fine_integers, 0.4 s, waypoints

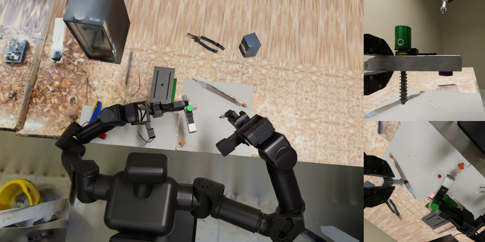R 329 -296 374, 45 24 -86, 57 67 49, 17. L 417 -111 200, 34 -94 -9, 4 11 -99, 26. Camera -20 -146 1445, 28 3 -96, 13 -99 0
32867,-29565,37362,10059,25419,5770,1651,41659,-11060,19970,-2856,21159,-19004,2598

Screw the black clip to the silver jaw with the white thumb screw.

32114,-17039,32524,6433,25869,1106,0,41664,-11058,19968,-2859,21159,-19001,0
